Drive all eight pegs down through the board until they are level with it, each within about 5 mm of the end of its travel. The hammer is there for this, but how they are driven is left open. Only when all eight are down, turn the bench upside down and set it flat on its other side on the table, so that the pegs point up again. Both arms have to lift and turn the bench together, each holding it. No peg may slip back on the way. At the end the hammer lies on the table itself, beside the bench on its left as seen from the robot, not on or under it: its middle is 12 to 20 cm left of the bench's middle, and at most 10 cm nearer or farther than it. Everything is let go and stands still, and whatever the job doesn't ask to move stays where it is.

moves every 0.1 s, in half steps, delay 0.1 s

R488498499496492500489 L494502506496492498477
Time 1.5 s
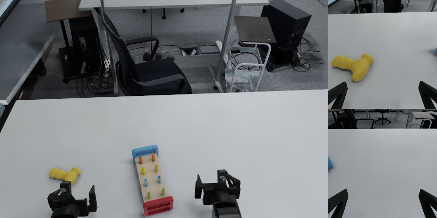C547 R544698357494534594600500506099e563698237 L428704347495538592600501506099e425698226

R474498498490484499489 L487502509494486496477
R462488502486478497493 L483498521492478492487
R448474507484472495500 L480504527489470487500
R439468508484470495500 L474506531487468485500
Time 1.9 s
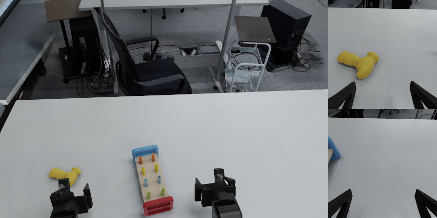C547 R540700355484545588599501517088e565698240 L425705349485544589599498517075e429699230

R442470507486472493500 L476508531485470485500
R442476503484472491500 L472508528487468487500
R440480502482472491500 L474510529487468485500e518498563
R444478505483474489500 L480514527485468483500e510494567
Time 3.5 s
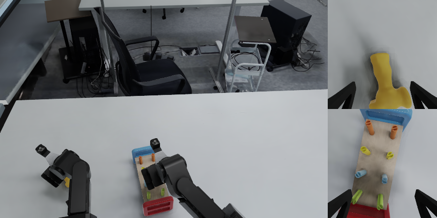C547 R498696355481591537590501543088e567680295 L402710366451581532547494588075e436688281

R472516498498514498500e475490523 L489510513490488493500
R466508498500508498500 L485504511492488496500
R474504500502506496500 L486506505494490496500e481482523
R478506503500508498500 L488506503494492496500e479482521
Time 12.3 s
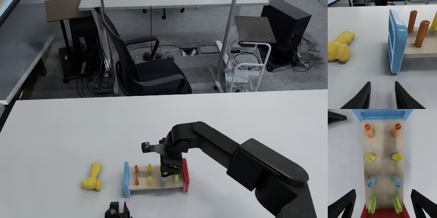C547 R501697363470595498494500600077e577636322 L463720340493535594600500507033e437700224

R495492490 L510504505
R492494492 L512504501
R490494491 L514502497
R491496489 L512502499
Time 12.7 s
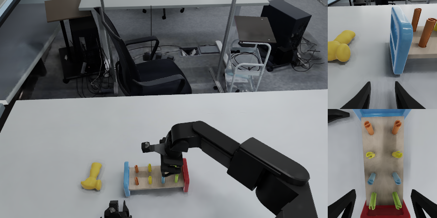C547 R501696363471596499494500600077e577635323 L462720341493535594600501507033e434700226

R491496489 L512500499
R494498494 L512498499
R496500496 L510498499
L506498498
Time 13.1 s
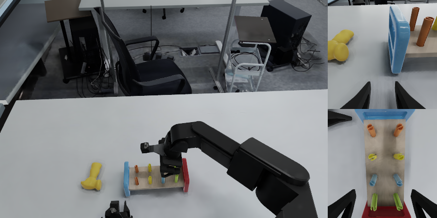C547 R500696362471596498493500600077e577635323 L463721341494535594600501506033e434700227

L504498500
hold
hold
R510502501500498494470 L519500523500496500500
R522502501501498488470 L535502548
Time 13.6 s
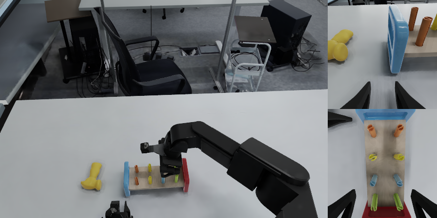C547 R501696362471596498493500600071e577635323 L463721341493535593600501507033e435700228

R520500505503500490482 L543500551502498498500
R533498510503500484500 L523506547
R549502511504498474500 L500520542e491498552
R537500510503500482500 L496522530e481498545
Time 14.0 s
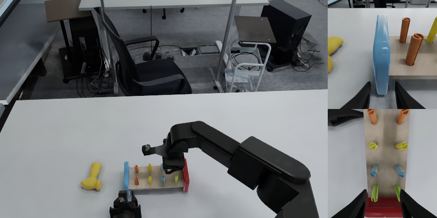C547 R506697362482598498492500600045e577633323 L468721350492534594600499509033e440701236

R529500510503502488500 L499510524
R532502508501500486500e502470508 L493516514
R524510507501500490500e498472508 L493518510
R515514511502502494500 L492512506
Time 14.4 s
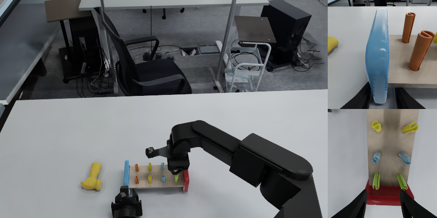C547 R511697362492600498490501599046e577630324 L469723355492534594600500509033e438700242

R508520506 L492510500e483498511
R508518504 L492508500e481498511
R508518506 L494502502
R506524504e494498504 L492502502
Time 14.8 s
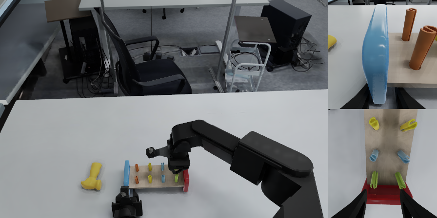C547 R511698363492600500490499599046e577628324 L469724355492534594600499508033e437700244

R506528502e494500502 L494504500
R508520502 L494504496498498502467
R502506506 L494502494498498502467e484498505
R500504506 L498502494500500500480e484498505
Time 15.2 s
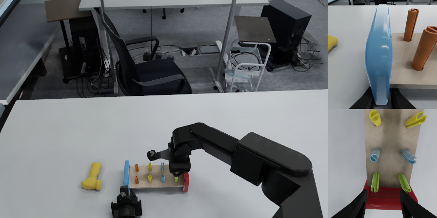C547 R512701362493600499490501600046e576628325 L468724355491534594600500509017e436700244

R500504506 L502500498500502500486
R500504506 L500500498500500500486
R500504506 L500500498500502500486
R498504504
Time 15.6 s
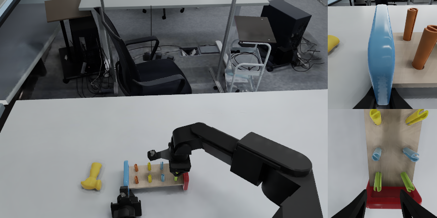C547 R513701362493600499491501600046e576628325 L468724355491534594600500509015e435700245

R496502502
hold
hold
hold
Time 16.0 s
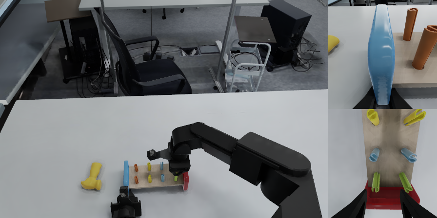C547 R512702363493600499491500600046e576628325 L468724355491534594600500509015e434700245

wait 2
R498504508
R495506514500498500500
R495508510
R500508504
R504518498
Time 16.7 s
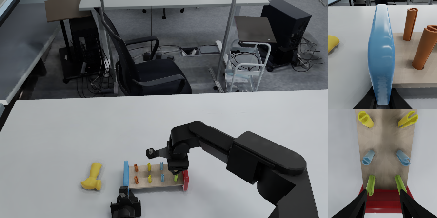C547 R511703365493600500491499600046e573629326 L468724354491534594600501509015e434700245

R504528492
R505554480494500498500
R506576472490498497500
R508574468490500497500
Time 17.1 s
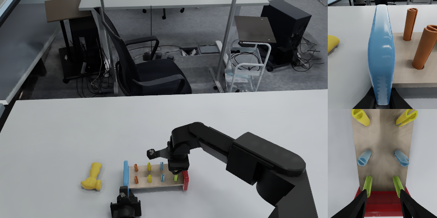C547 R511705366492600501490498599046e573630325 L467724354491534594600501509015e434700245

R508576466490502495500
R510578467490498495500
R512580465490498493500
R512572465490500493500
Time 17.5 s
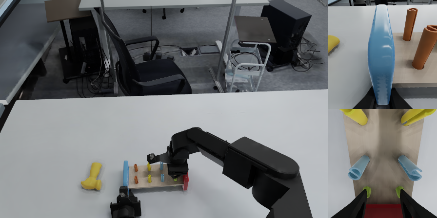C547 R511713366491600501490499600046e571633325 L467724354491534594600501509015e434700245

R514564465490500493500
R514568461488500493500
R510528475492500494500
R507488488498500494500
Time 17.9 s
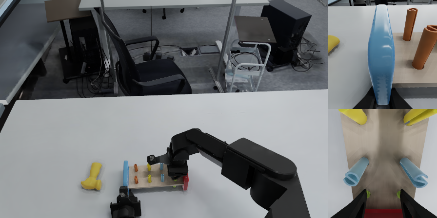C547 R511714366491600500490499599046e570634325 L467724354491534594600501509015e434700245

R494444494498500500500e518486497
R484404499500498506500e524468501
R463414508503500514500
R462446506505498512500
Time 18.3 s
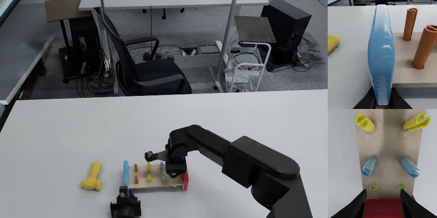C547 R509705365491600498492501600046e571633325 L467724354491534594600501509015e434700245

R462478492499496512500
R463486486497496510500
R465486488497496510500
R473488490498496508500
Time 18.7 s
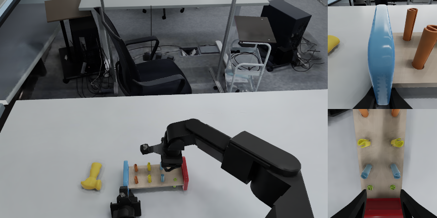C547 R504700366485599500492499600046e571630326 L467724354491534594600501509015e434700245

R482498491
R488506493
R490512493
R492518492
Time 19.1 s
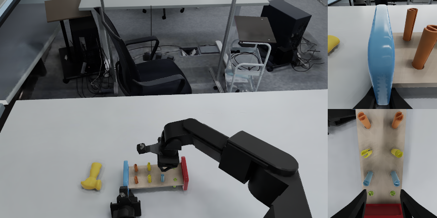C547 R500699366482598499491499600046e570631326 L467724354491534594600501509015e434700245

R494522492
R498516494
R502510494
R502506494
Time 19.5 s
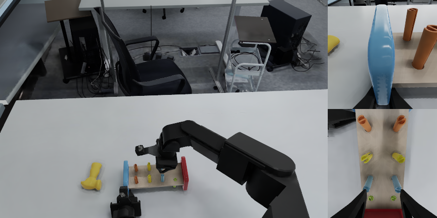C547 R499701365481598499491499600046e569632326 L467724354491534594600501509015e434700245

R502506494
R502506494
R502506494
R502506496
R502504496
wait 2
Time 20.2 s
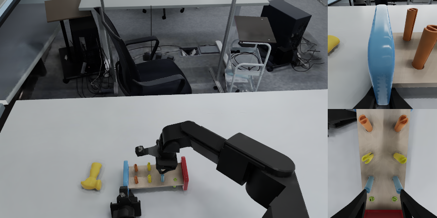C547 R499701365481598498490500600046e569632326 L467724354491534594600501509015e434700245

hold
R500506498
R502514498500498502500
R502522496
R506528496
R509546490496502498500
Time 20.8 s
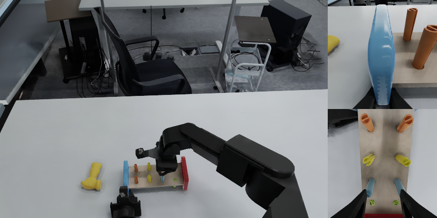C547 R499704364480598498489499599046e569634326 L467724354491534594600501509015e434700245

R511570483494502496500
R513584481492504494500
R513584479490504493500
R515574479492502494500
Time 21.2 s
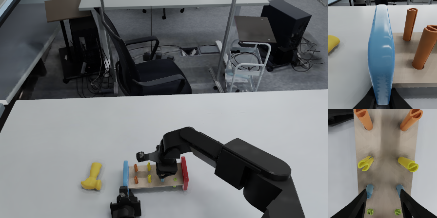C547 R499710364479598498489499599046e567636325 L467724355491534594600501509015e434700245

R515566477492500492500
R515558477492500492500
R513556477492500494500
R511520487496500494500
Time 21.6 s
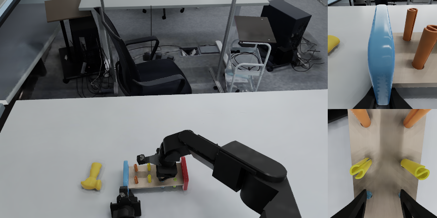C547 R499714364478598498489500599046e566638325 L467724355491534594600501509015e434700245

R506486498500502492500
R494444500500502498500
R482404503502498506500e524474501
R465410512505498514500e514480503
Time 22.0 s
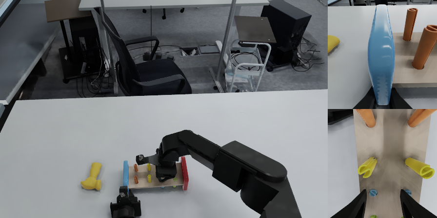C547 R499711362482598495490503599046e566638325 L467724355491534594600501509015e434700245

R451434513505500520500
R460468502501498514500
R460476498501498512500
R460476498501498512500
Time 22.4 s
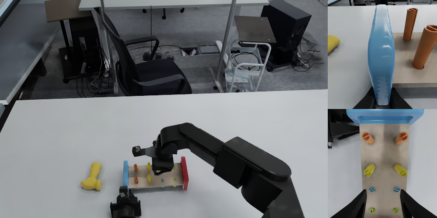C547 R494702364474596497491500600046e567636325 L467724355491534594600501509015e434700245

R468478498499498510500
R478488499
R484498501
R486504503
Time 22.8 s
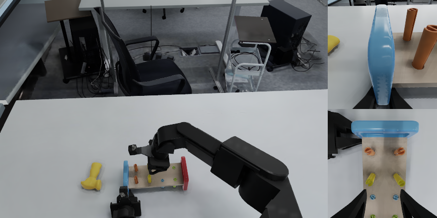C547 R489700363469595497490500599046e566636326 L467724355491534594600501509015e434700245

R488510501
R492512502
R496508500
R498502502
